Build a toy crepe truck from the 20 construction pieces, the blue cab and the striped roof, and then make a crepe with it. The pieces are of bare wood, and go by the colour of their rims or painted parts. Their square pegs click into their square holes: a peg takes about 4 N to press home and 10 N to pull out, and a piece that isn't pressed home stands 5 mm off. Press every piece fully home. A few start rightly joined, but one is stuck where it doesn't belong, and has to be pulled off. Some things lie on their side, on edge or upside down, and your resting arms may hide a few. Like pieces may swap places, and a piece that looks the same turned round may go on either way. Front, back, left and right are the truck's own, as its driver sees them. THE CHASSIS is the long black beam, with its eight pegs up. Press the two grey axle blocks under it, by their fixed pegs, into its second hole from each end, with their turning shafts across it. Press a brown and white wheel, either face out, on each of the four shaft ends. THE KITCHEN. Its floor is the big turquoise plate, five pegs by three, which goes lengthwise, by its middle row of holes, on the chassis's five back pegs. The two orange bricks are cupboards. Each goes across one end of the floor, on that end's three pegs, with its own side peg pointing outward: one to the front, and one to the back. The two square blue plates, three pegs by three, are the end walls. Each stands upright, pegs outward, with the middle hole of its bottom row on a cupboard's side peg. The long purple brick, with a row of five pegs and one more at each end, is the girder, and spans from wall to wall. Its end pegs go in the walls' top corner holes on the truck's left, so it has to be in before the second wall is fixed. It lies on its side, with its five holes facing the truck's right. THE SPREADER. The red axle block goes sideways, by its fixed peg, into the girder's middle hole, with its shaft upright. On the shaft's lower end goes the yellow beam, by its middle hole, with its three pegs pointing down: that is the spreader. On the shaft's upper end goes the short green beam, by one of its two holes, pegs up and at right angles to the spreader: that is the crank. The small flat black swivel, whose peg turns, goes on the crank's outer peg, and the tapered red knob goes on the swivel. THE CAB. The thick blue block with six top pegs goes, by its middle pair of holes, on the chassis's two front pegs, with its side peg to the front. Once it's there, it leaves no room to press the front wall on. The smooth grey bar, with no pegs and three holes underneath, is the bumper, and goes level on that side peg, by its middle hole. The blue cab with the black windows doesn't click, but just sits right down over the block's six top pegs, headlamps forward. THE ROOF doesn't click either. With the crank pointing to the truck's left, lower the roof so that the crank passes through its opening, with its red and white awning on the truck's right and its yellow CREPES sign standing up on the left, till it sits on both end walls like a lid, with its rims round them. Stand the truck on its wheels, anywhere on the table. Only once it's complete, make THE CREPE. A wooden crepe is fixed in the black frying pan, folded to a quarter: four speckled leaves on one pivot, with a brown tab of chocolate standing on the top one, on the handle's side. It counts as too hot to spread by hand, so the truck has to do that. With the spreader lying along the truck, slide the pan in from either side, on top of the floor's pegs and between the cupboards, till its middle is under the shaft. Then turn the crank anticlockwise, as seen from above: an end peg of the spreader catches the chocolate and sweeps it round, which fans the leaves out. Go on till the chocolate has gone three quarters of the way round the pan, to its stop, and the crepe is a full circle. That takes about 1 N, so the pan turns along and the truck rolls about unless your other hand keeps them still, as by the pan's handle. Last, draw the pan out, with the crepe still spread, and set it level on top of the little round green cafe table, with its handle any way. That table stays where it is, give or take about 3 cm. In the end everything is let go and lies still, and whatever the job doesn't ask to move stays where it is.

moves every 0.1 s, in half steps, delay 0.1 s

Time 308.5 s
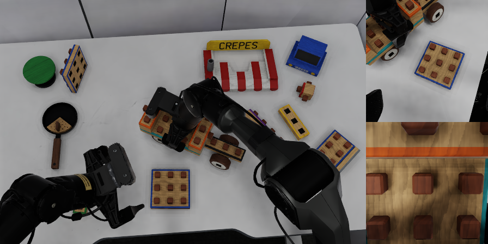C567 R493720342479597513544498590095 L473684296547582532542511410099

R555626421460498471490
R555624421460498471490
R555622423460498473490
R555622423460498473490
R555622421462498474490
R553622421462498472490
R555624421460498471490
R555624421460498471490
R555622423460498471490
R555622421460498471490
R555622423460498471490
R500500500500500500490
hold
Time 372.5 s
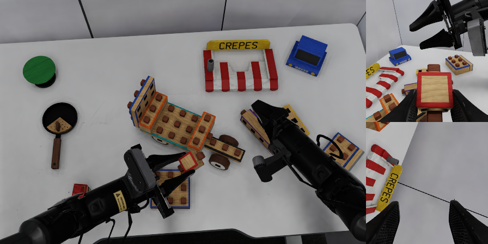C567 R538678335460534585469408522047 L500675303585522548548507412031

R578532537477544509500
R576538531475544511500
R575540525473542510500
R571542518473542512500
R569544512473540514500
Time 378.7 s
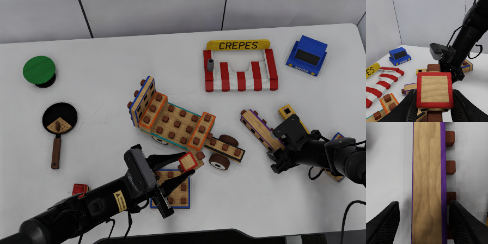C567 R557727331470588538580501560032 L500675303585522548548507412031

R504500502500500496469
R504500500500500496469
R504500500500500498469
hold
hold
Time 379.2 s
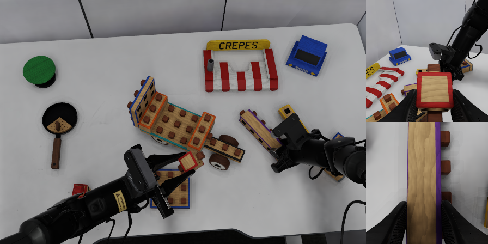C567 R557727332471588538580500560032 L500675303585522548548507412031

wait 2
R502492498 L491498489
R500484500 L481494479
R498466500 L470492466502500498490
R494450502 L463490458
R474434506501502512490 L461492454504500498490
R450426503501502524490 L461492454
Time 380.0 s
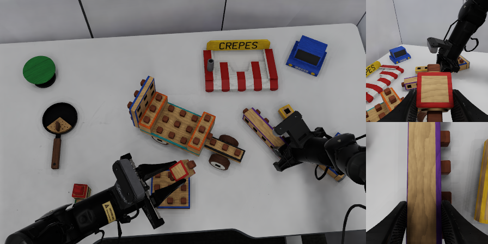C567 R558722332473588539581498559032 L493673296585521548548507413031

R450442499499502524490 L472494466504500498490
R442444496498502528490 L488492493506500498490
R434440498498502532490 L501488516506500498490
R430438500498502534490 L507484524506498498490
R426432497498502536490 L512482535508500498490
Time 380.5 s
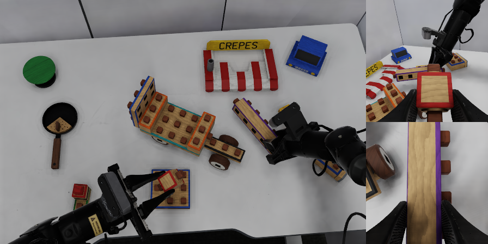C567 R547711332459582539581514557032 L490672295584520550549509414031

R424428495498502538490 L513480543510500499490
R426428493498500538490 L513482545512502499490
R423428487496500540490 L512480559514502497490
R421426483493498542490 L514478571516502497490
R431436484494498536490 L512480561514502499490
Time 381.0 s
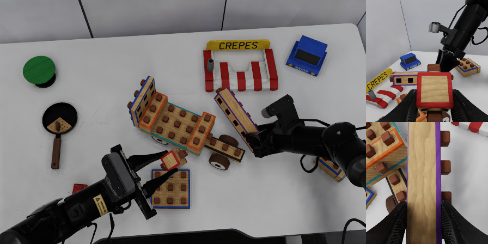C567 R534700330442573537577533555032 L492669307583516553551515415031

R429442474490496537490 L515494553512502499490
R424446465483496541490 L517508549508502498490
R418446457477494545490 L516508533506502498490
R421448453475494545490 L511500517
R442458462482494535490 L506494504
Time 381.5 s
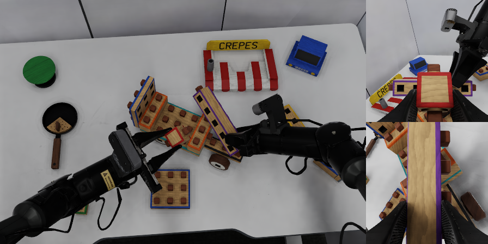C567 R521694325428563529567554551032 L493671314583514553551518416031

R452462465484494531490 L504492502
R456464467484494529490 L504492502
R458462467484494529490 L504494502
R462464470486494525490 L504494502
R468468474489496523490 L502496502
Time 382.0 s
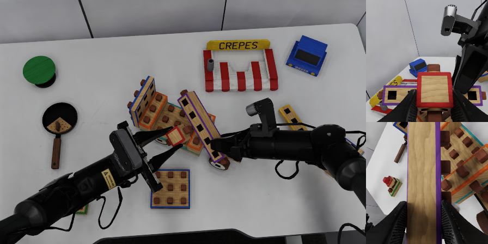C567 R514689320418553521557569545032 L494670314584513553551518416031

R471472476491496519490 L502498500
R475472478493496520490
R477472479493494518490
R477470481493494518490
R477470481493494518490
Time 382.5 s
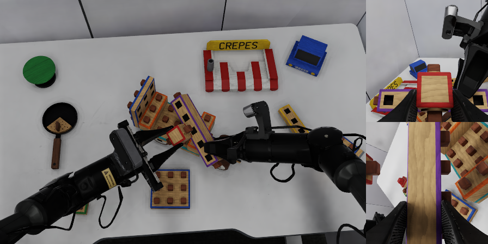C567 R511688318415550518552574542032 L494670315584513553551518416031

R481472483495496516490
R485476487497496514490
R489480489497496512490
R489480489499496510490
R489482489499496510490
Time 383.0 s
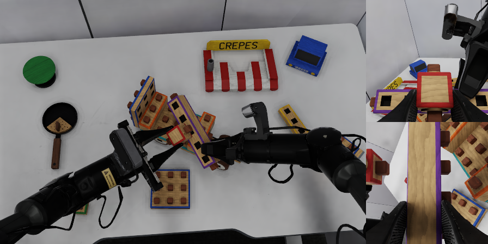C567 R509687317413547517550577541032 L494670314584513553550518416031

R491482491499498510490
R493484492500498508490
R496490494
R498494496
R498496498
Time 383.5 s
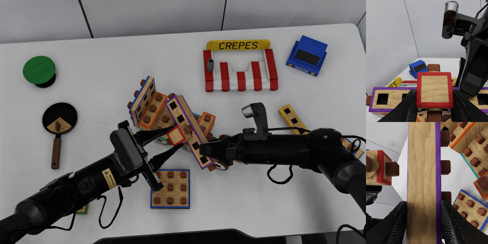C567 R508685315412544516546579540032 L494670314584513553550518416031

R500498500
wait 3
L502504504
L504508506498502502490
L506508506
L504506504
L502506500
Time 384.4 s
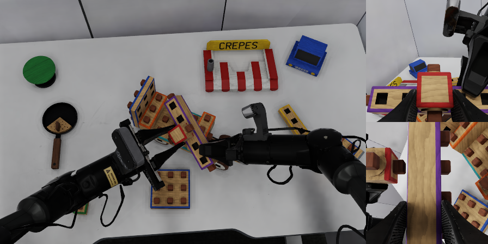C567 R508684315411544516546579541032 L495671315584513553550518415031

L502504500
hold
hold
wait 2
L500502498
L500502498
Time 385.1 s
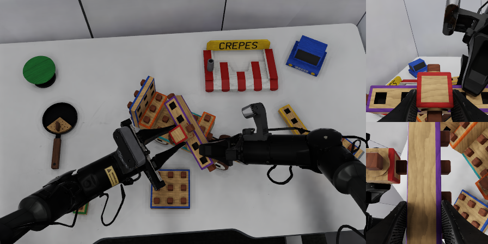C567 R508684315411544516546579541032 L495672315584514552550519415031

L500502498
L500504500
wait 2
L500502500
L502502500
L502504500
